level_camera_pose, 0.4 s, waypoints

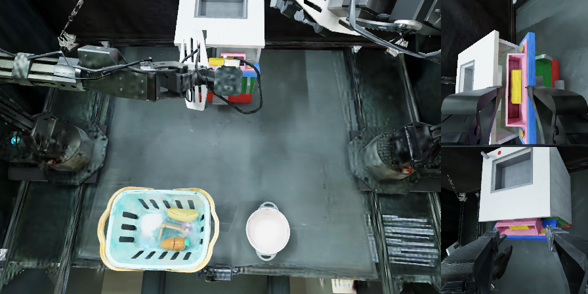R 113 349 380, -41 62 67, 85 53 3, 49. L -11 489 374, 51 60 61, -2 72 -69, 28. Camera 777, -1 94 34, 100 1 0
R528587345459562567585553503049 L497622344551560561498572431028

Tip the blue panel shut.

R528587345459562567585553503050 L498621343553560560497572431027
